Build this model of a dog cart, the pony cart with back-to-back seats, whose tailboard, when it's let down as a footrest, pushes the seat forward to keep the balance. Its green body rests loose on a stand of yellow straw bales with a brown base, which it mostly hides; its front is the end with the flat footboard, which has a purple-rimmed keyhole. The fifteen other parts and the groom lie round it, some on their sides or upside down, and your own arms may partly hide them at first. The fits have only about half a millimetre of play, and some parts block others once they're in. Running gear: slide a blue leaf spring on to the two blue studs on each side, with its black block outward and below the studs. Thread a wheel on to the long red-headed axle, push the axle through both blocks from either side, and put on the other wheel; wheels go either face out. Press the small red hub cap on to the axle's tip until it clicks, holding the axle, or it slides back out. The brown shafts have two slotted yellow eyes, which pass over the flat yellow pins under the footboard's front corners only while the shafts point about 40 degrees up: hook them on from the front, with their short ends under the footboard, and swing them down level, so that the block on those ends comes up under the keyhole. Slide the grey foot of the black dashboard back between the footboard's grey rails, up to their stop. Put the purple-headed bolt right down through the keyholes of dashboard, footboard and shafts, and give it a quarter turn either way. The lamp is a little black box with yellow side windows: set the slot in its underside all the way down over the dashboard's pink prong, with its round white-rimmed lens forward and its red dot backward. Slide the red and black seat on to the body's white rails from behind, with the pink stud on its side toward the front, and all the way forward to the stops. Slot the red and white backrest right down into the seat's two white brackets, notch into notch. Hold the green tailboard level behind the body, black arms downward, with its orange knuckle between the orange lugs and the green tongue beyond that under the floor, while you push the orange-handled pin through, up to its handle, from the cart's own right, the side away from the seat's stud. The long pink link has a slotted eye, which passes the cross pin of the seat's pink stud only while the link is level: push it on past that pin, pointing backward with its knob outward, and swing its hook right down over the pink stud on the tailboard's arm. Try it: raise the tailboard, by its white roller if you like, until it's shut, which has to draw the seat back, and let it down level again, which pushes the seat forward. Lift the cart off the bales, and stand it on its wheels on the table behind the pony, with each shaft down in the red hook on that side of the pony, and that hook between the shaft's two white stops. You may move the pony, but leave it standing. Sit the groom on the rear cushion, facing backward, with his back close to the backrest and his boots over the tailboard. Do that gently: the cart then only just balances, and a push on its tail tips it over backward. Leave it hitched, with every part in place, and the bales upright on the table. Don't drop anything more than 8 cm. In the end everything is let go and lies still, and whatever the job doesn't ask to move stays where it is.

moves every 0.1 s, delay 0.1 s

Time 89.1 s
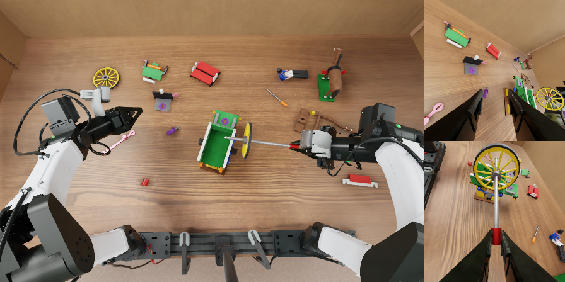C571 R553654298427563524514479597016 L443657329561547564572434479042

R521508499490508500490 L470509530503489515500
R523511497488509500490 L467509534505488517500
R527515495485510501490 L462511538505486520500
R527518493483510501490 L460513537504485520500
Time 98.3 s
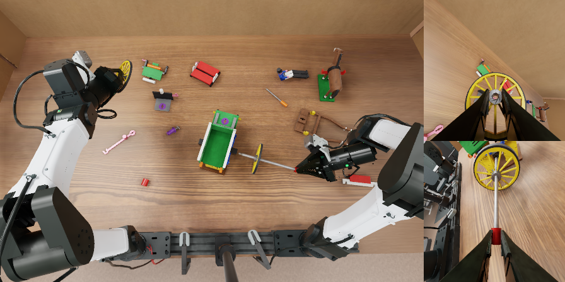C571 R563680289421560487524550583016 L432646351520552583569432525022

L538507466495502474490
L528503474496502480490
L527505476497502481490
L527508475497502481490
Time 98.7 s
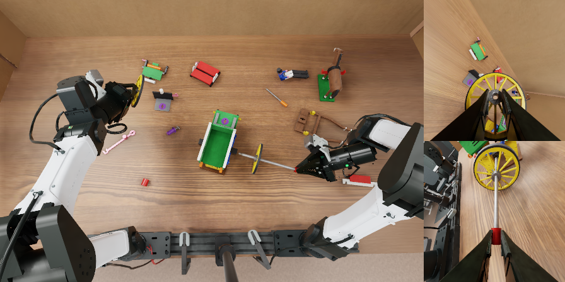C571 R563680289421560487524550583016 L441651343531552580553421531022

L527511474496502483490
L526515474495503483490
L526516475496503483490
L527519474495503483490
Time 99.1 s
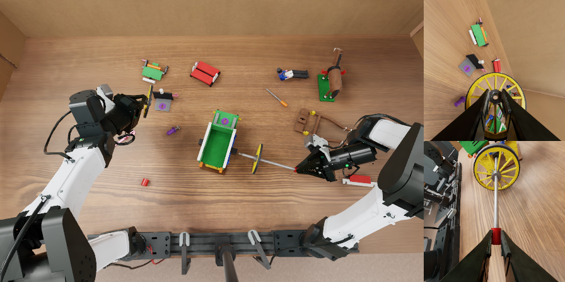C571 R563680289421560487524550583016 L448657337539550577540415535022

L528523474493504483490
L528525474493504483490
L528529474492505484490
L530535473490506485490
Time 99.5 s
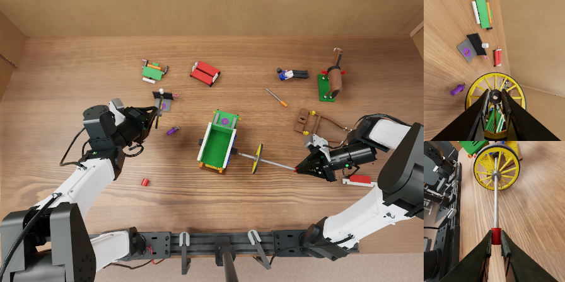C571 R563680289421560487524550583016 L457665330549545574526411537022

L530535473489507486490
L531533474490507486490
L533528474491509488490
L533522475491510491490
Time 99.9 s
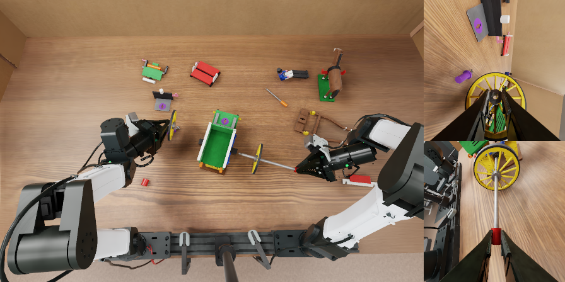C571 R563680289421560487524550583016 L464675325557544569518411542022

L530515478493509493490
L525509482496508494490
L517508485497506495490
L515505486497504497490
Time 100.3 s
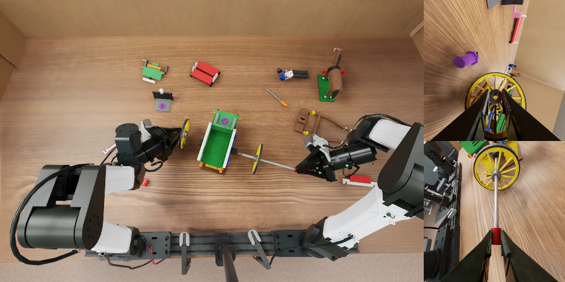C571 R563680289421560487524550583016 L474682320566544561515413547023

L514502487498503498490
L514500488499503498490
L510500491
L508501491
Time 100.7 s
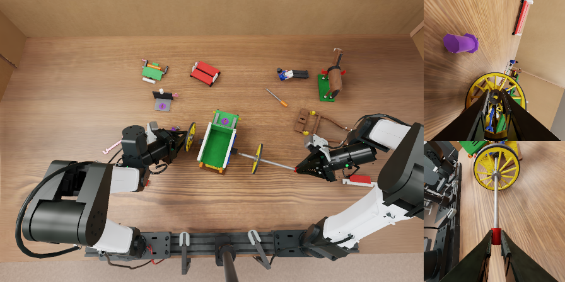C571 R563680289421560487524550583016 L479682318569543558515413547023

L508502491
L508502491
L506502492
L502502494
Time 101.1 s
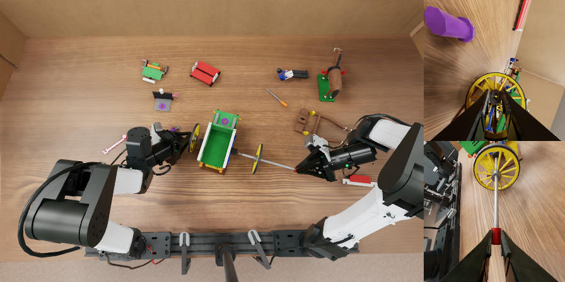C571 R563680289421560487524550583016 L482682317570543557515413547023

L500502494
L499502494
L500502494
L500502494
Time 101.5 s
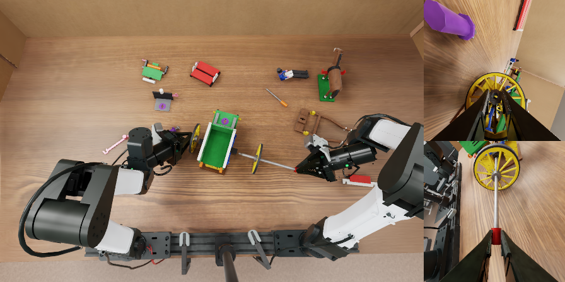C571 R563680289421560487524550583016 L482682316569543558515413548023

L500501496
L500499498
L500498499
L500498499
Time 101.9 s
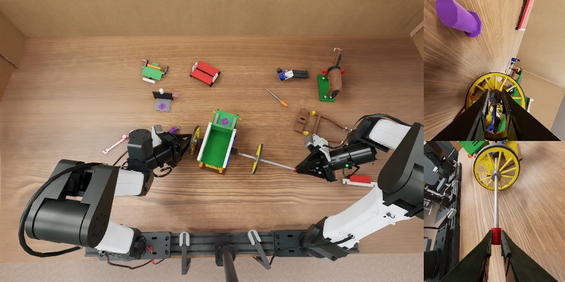C571 R563680289421560487524550583016 L482683315569544557515414549023

L500498500
L501497500
L501497501
L501497501
L500497501
L500497501
L500497501
L500498500
hold
